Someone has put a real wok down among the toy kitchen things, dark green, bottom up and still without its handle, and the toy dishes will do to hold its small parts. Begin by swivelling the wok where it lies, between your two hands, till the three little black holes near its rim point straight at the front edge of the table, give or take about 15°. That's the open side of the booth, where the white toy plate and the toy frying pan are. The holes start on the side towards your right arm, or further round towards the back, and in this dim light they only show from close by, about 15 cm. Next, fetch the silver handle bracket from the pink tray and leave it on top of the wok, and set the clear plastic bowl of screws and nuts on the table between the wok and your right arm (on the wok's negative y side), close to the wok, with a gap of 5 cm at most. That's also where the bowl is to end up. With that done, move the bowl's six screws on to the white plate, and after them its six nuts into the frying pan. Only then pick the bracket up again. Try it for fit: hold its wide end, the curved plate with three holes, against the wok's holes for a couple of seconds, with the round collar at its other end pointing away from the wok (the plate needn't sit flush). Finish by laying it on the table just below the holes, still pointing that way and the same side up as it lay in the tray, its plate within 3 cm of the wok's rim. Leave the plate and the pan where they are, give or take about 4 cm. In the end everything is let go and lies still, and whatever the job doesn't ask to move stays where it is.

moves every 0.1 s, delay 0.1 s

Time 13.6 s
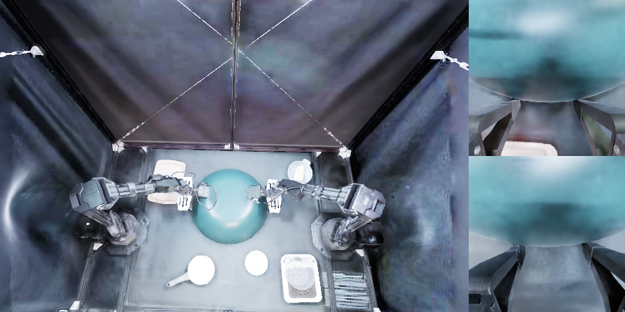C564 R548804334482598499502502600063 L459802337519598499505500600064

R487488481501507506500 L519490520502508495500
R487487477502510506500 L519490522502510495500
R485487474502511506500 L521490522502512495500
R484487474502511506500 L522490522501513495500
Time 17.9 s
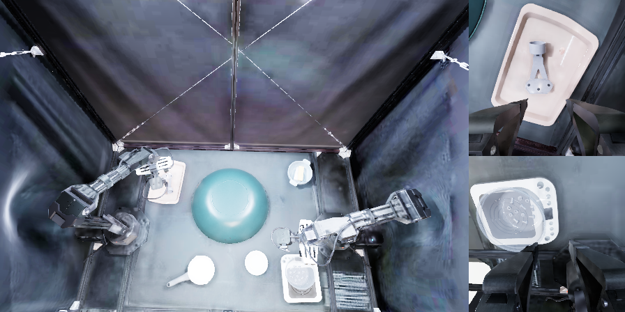C564 R574764277499599488504512599033 L423784363501600502595499531046

R505517497 L499518499
R502507499 L499509500
L499503499
L498501499
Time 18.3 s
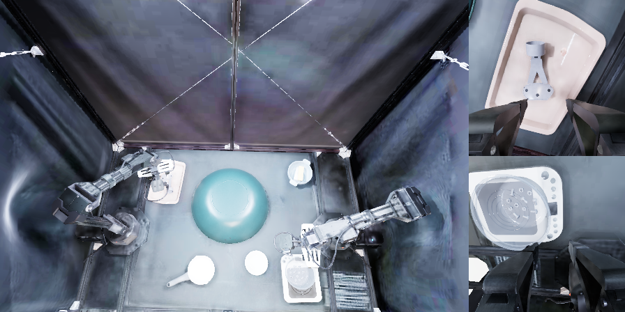C564 R576769275500599487503513599033 L423789363501600503595498530046

L498501498
R500498500
hold
hold
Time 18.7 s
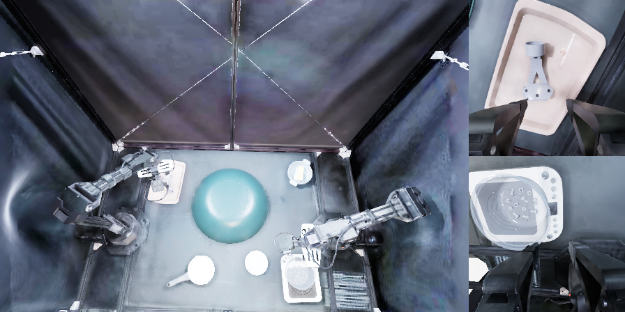C564 R576769276500599487502513599033 L423789363501600503595499530046

hold
R500498499
hold
hold
hold
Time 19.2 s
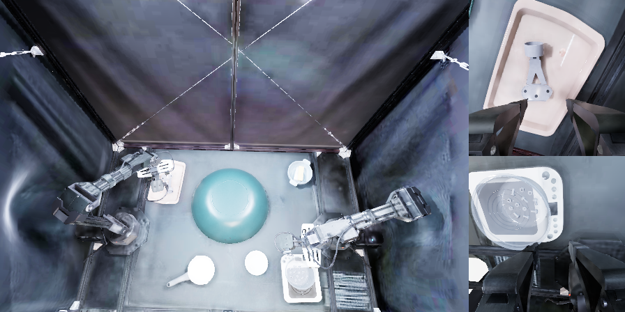C564 R576769275499599487502513599033 L422790362501600502595499530046

L505501498
R500500499 L509504495
R500502500 L517511488
R500503500 L525517483499501501500
R500504500 L522525485
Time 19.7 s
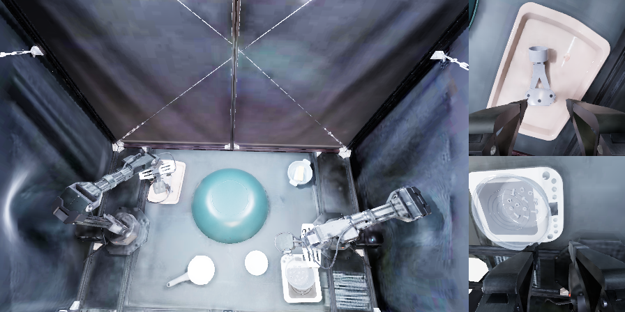C564 R576769275499599487502513599033 L426792360501600502595498531046

R500506500 L514531490
R501507500 L506528495
R501508500 L503522498
R500509500 L502516498
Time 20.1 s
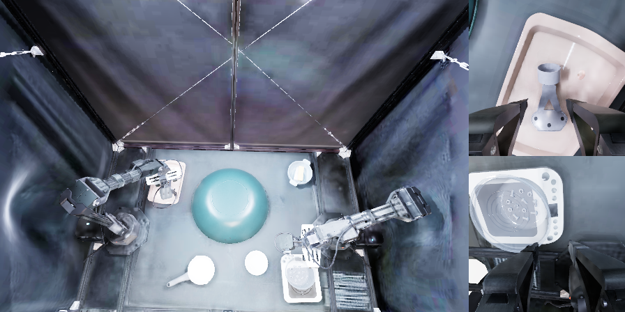C564 R576771275499599487502513599033 L430800358501600502595499530046

R500509500 L502514497
R500507500 L502510497500501501460
R500505500 L502505498500501501460
R500503500 L502502498500501501468
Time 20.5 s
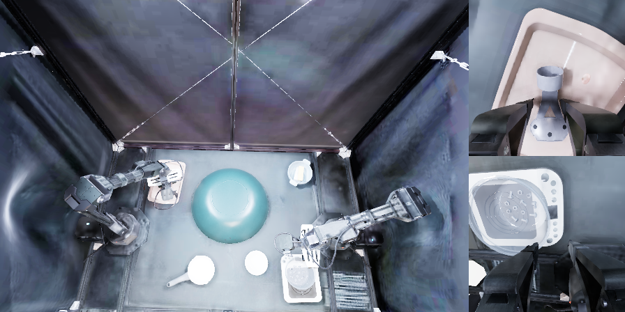C564 R576773275498599487502513599033 L430804358501600502595499530027

R501503500 L502502498500500500479
R501502500 L501502498500500500479
R500502500 L502502497500501500479
R500502501 L502502498
R500502500 L502501498
R500502501 L502501498
R500502500 L501502498
R501503500 L501502497
R500502500 L502501498
L501502498
R500502501 L501501498
R500502501 L502501498
R500502500 L501501498
R500502500 L501502497
R501502501 L501502497
R500502501 L502501498
R500502500 L502501498
R500502501 L501502498
R500502501 L502501498
R500502500 L501502497
R500502500 L502501498
R500502500 L502501498
R500502500 L501502497
R500502500 L501502498
R501502500 L501501498
R500502501 L502501498
R501502500 L501501498
R500502500 L502501497
R500503500 L502494498
R499503499 L501488498
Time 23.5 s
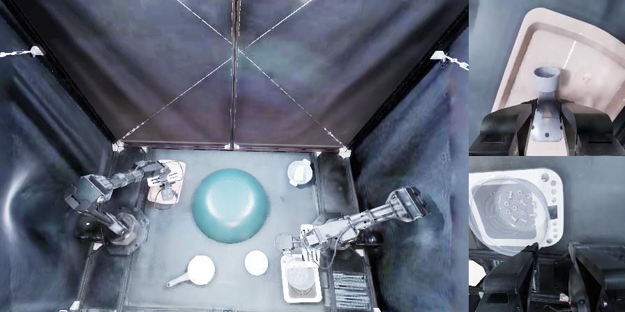C564 R576773275498599487502513599033 L430804358501600502595498530022

R498504498 L507467496
R498506496 L516448497
R498508494 L524436496
R496509494 L528431495
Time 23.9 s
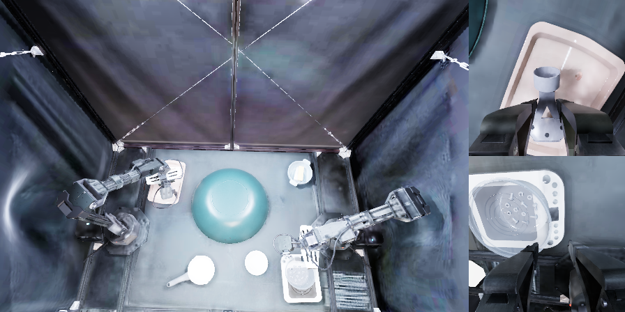C564 R576774275498599487501513599033 L432793356500600501595500530022

R497509494500500498500 L537437496501505499490
R497509495 L546444499501509499490
R498509496 L560458498501515499490
R499510496 L571471497501518499490
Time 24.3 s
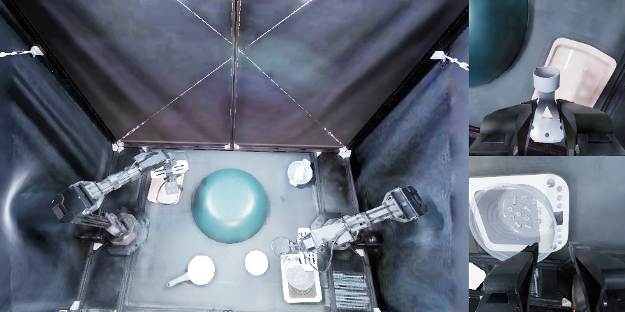C564 R574776273499599486501514599033 L444773355500600501597500523022

R500510497 L576480491501520499490
R501510498 L578485486501522500490
R501510499 L578487479501522499490
R500509499 L576490474501522499490
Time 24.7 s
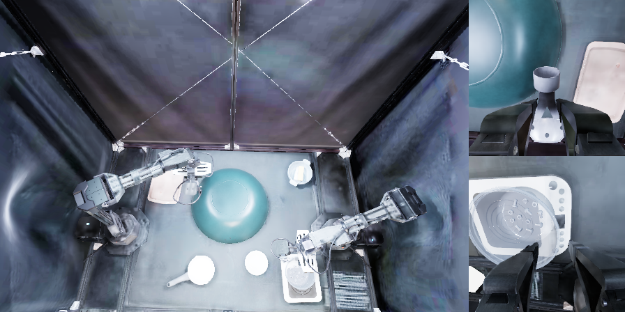C564 R574779272499599486501514599033 L469767352500600501600500500022

R500509499 L573492466501522499490
R501510499 L570494461501522499490
R501509499 L560500460501519498490
R501509499 L551505461501516498490
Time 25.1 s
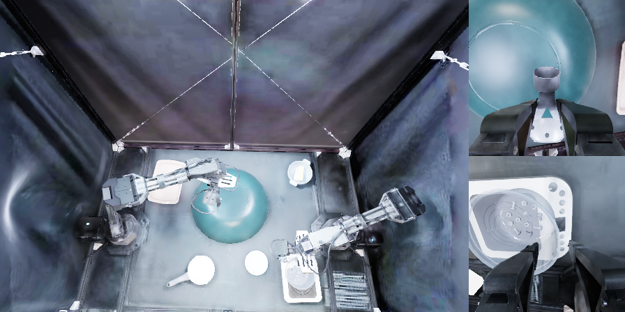C564 R574782271499599486501514599033 L493767340500600501597501475022

R501510499 L532516475500510498490
R501510499 L517523487500505498490
R501510499 L508519497501502498490
R501510499 L503514498
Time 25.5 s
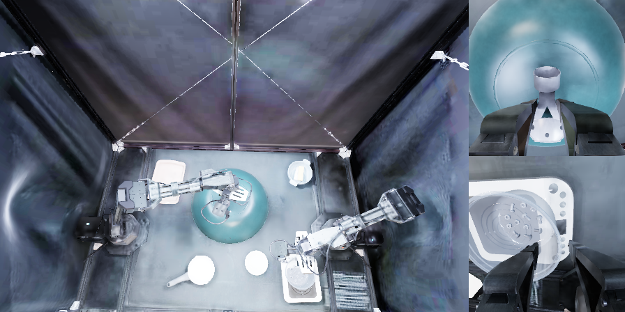C564 R574784271499599486501514599033 L503774333500600501593500464022

R501510499 L501510498
R502509499 L502508498
R501507500 L502504498500501499515
R501504500 L502500499500501499515
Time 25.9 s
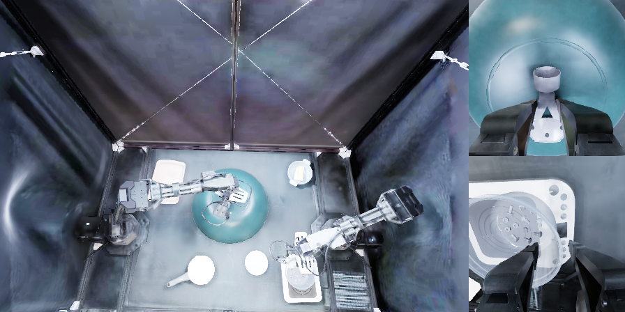C564 R574786271499599486501514599033 L503778333500600501593500464022

R501503500500501499468 L502498498500501499513
R502503500500501499468 L502497498
R501503500500500499482 L502497497
R502503501 L502497498
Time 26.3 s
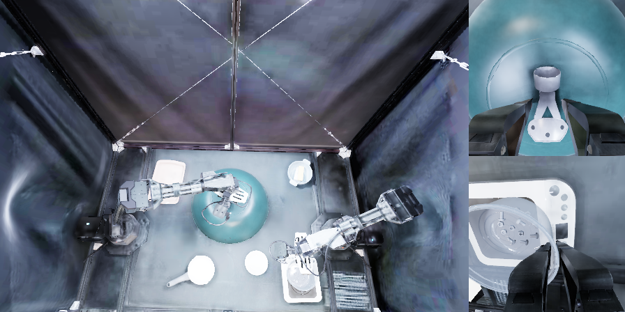C564 R574787271499599486501514599003 L503779333500600501593500463035

R501502501 L502497497
R501502501 L501497498
R501502501 L502497498
R501502501 L502497498
L502497498
R501502501 L502497498
L501498498
R501502501 L502496497
L502497498
R500502501 L502497498
L501497498
L502496498
R501502501 L502497498
L502497498
L502496498
L502496498
R501502501 L502497498
L502497499
L502497499
L501497500
L501497499
L501497498
L501497500
L501497500
L501497499
L501497499
L502497499
R501497501 L501490499
R501494501 L501482499
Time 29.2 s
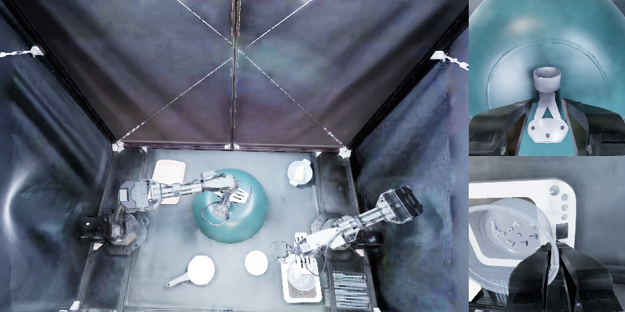C564 R574787270499599486501514599003 L503779333500600501593500463035

R500483501 L501466500
R498472502 L501454499501499498500
R492473520 L483455506501495498500
R489481538499502502498 L467462512501490497500
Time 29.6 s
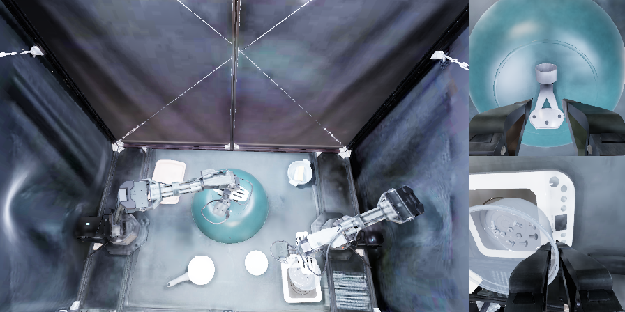C564 R576783272502599487500513599003 L503771332499600501593501464035

R487489552499503502498 L447474520501484498500
R486491557500503503498 L433484527501480499500
R487494558500503502498 L428489529501478499500
R487495558500503502498 L427492528501478499500
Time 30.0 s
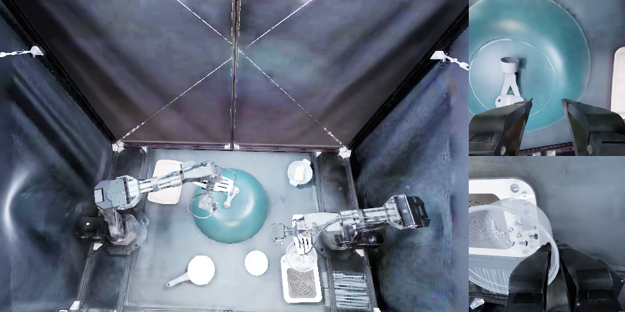C564 R572781289502599486500514599003 L484763338500600501598500480035

R488497559 L427494527501478499500
R488498559 L427495527501479500500
R488500559 L427495526500478500500
R489501560 L427496526500478500500
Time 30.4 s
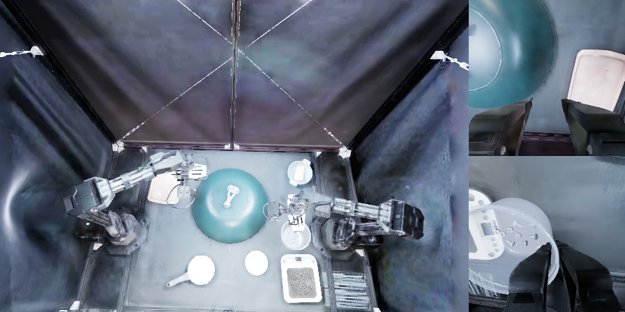C564 R569781309501599485500515599003 L459760348501600502600499506035

R488502560 L427497526500478500500
R488502561 L427498525500479501500
R490505554 L427498524499479501500
R492508546 L427498523499479501500
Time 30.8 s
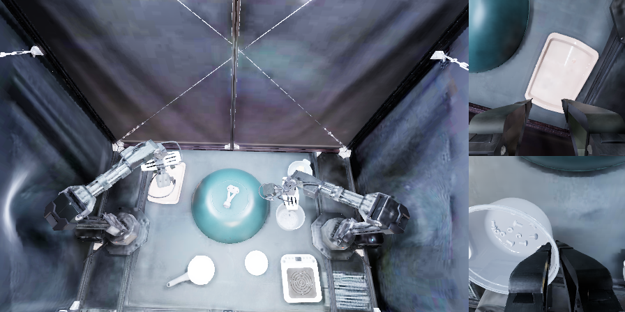C564 R566784329500599484501516599003 L433758358501600503595498531035

R493516529 L452501515499486501500
R495522516 L478502506499493501500
R496520508 L496503500
R499519503 L498503499
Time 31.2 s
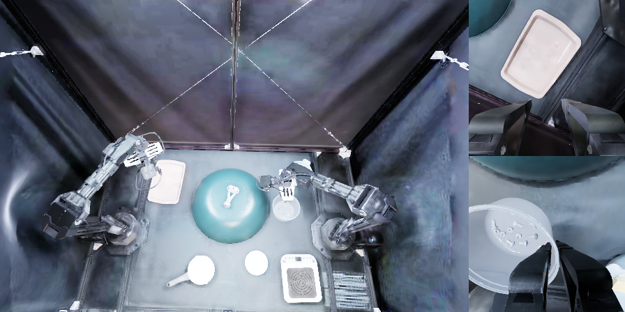C564 R564791338500599484501516599003 L418757363501600504589498546035

R500513502 L499503499
R500509501 L499503498
R500504501 L499503499
L499503499
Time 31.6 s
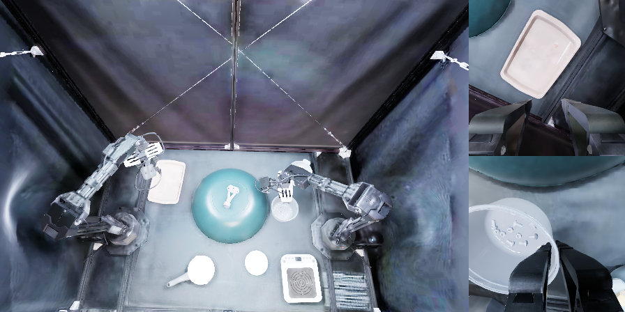C564 R564795339499599485501515599003 L418757363501600504589498546035

L499503499
L499503499
L499503499
L499503499
L499503499
L499503499
L499503499
L499503499
L499503500
L499503500
L499503500
L500503499
L499503499
L499502500
L499503500
L499503500
L499503500
L500503499
L500502500
L500502500
L500502500
L500502500
L500502501
R500500501500500500520 L500502500
R501501500499501500520 L500502500
R501499500500500500514 L500502500
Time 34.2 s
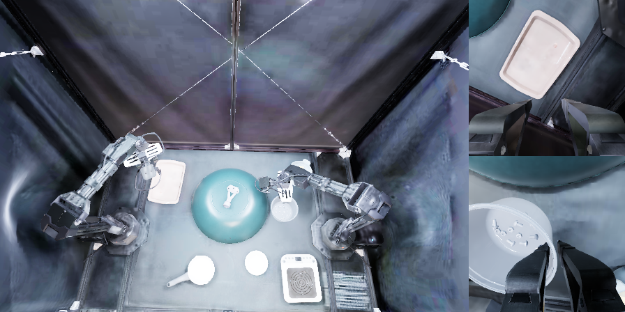C564 R564796339499599485501515599013 L418757363500600503589498546035

R501498500 L500502500
R501490502 L500502500
R501482503 L500502500
R500465506501503501500 L500502500
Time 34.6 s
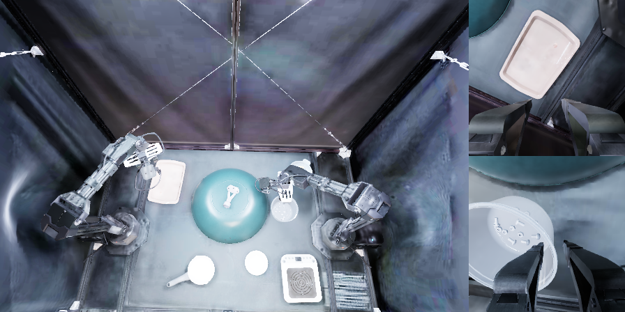C564 R565796338501599483501517599021 L418757363500600503589498546035

R499451508502506501500 L500502500
R500456503503518499500 L500502500
R502468497504527496500 L500502500
R502478491505533494500 L500502501
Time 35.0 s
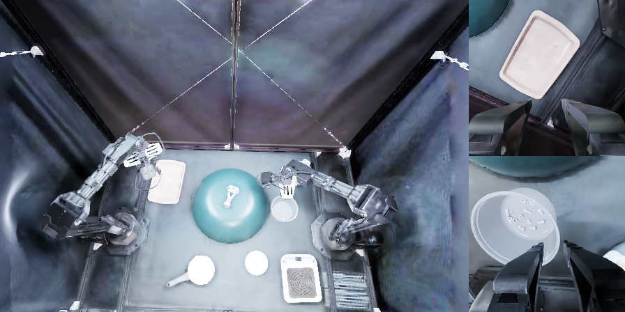C564 R566785339502599483516516597021 L418757363500600503589498546035

R500482487505535494500 L500502501
R501485486505536493500 L500502501
R504487484504536493500 L500502500
R505488483504537492500
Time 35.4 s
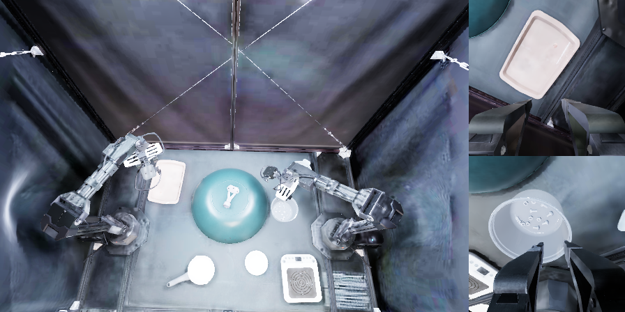C564 R567781335506599486559507580021 L418757363500600503589498546035

R504488482504537493500
R504489483504536492500
R505489483504536492500 L500502500
R505490484504536492500
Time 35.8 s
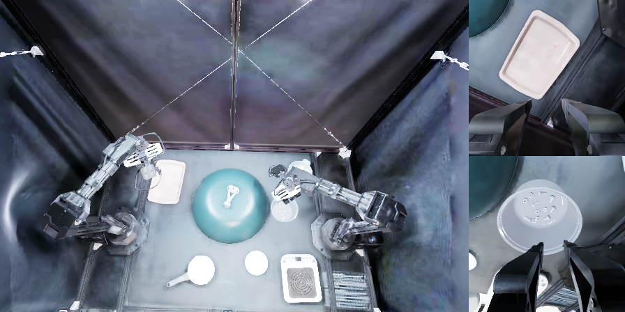C564 R568779329512598486590495543021 L418757363500600503589499546035

R505491484504535493500
R504504487503525495500
R503516491502516497500
R501522496501508499500
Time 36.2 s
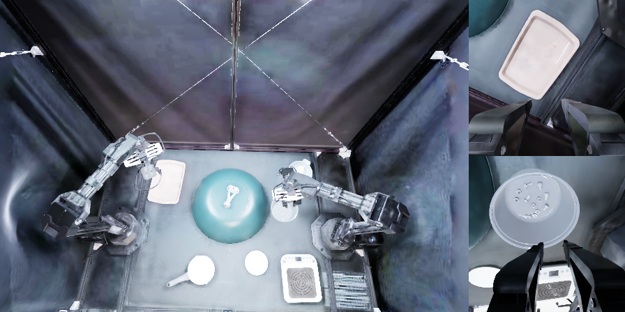C564 R569779324515598485599485506021 L418758363500600503589499546035

R500525498501503500500
R501516499
R500507499
hold
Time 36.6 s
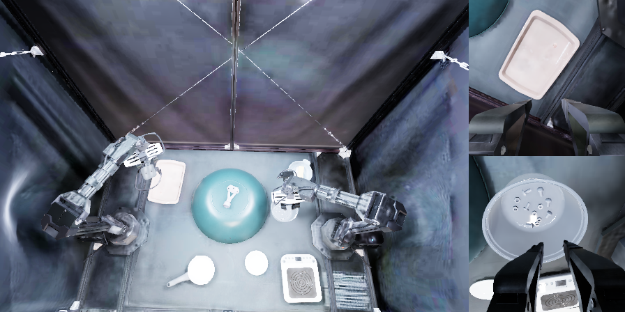C564 R570786323515598485599485502021 L418758363500600503589499546035

hold
hold
hold
hold
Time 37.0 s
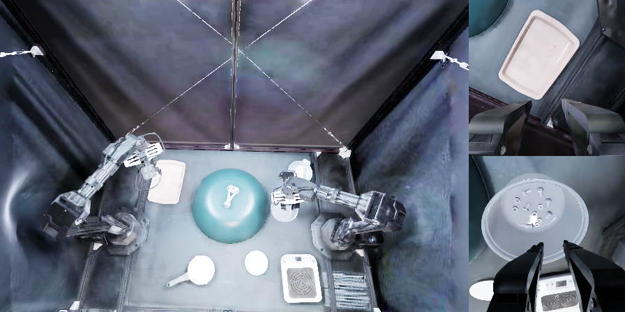C564 R570786323515598485599485501021 L418758363500600503589499546035

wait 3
R500498501
hold
hold
R500505500499500499500
R500511501498500498500
R501526500495500497500
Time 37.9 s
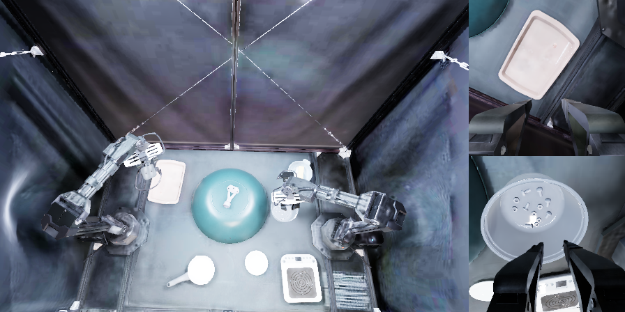C564 R570787323516598485599484501021 L418758363500600502589499546035

R501537499493500496500
R504541497495501497500
R506540495497501499500
R506529496
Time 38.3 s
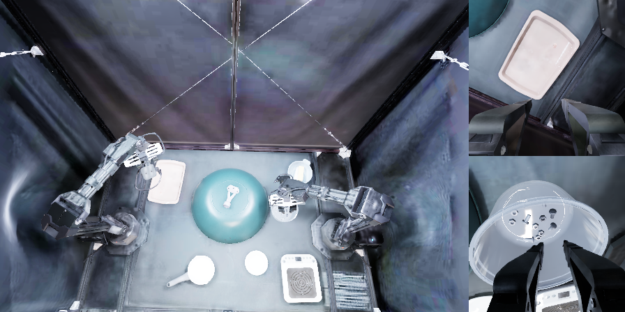C564 R570798322519596480598481502021 L418758363500600502589499546035

R504519497
R503512498
R502509499
R503506499
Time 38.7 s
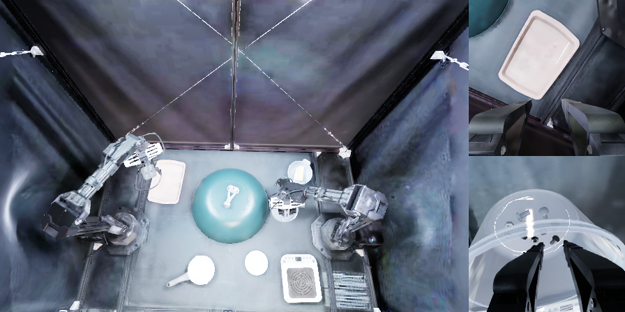C564 R571804321518596479598482502021 L418758363500600502589499546035

R503505499
R502503499
R502502499
R502502499
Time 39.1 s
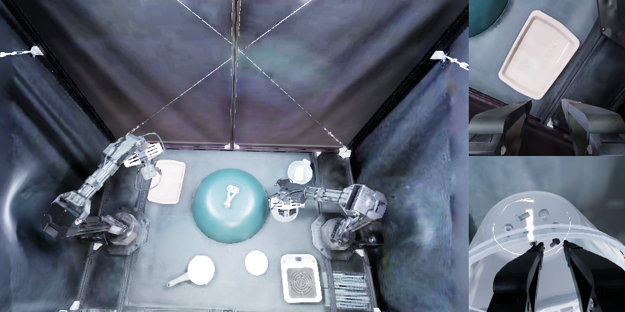C564 R571805321518596479598482502021 L418758363500600502589499546035

R502502499
R502502499
R502502499
R502502499
R502502499
R502502499
R502502499
R502502499
R502502500
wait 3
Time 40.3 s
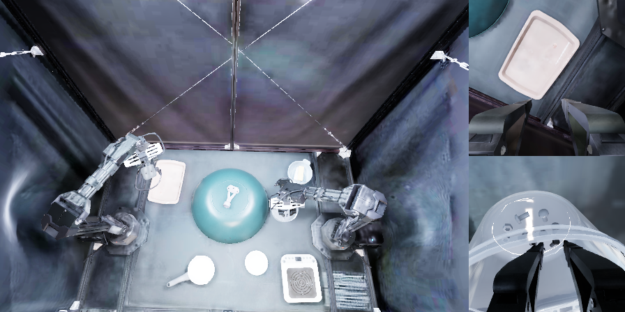C564 R571805320518596479598482502021 L418758363500600502589499546035

hold
R501501500500500499495
R501501500500500499495
R501501500500501499492
R501501500500500499492
R501501500500500499494
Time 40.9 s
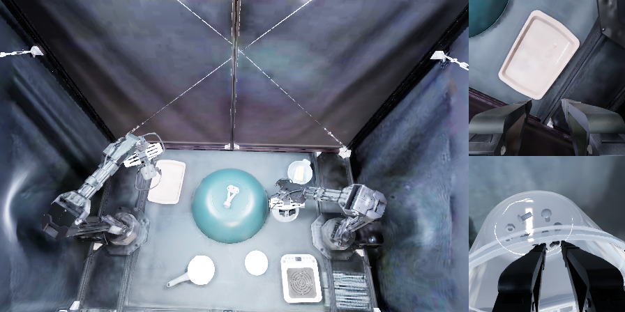C564 R571805320518596478598482502014 L418758363500600502589499546035

R501501500500500499495
R501501500500500499495
R501500500500500499495
R501500501500500500495
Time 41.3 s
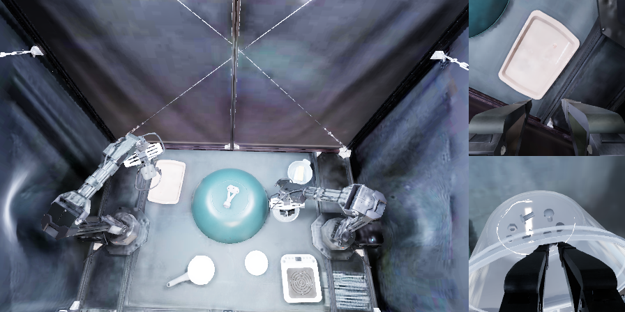C564 R571806320519596478598481502008 L418758363500600502589499546035

R500500500500500500495
R500500500500500500506
R501500500
hold
hold
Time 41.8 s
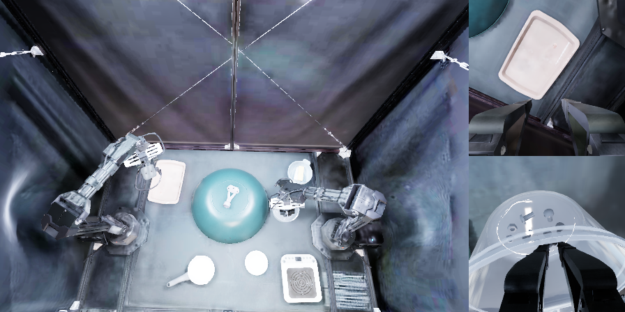C564 R571806320519596478598481502008 L418758363500600502589499546035

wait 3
R499494502
R498487503
R493464507
R485442512
R481434511502498503500
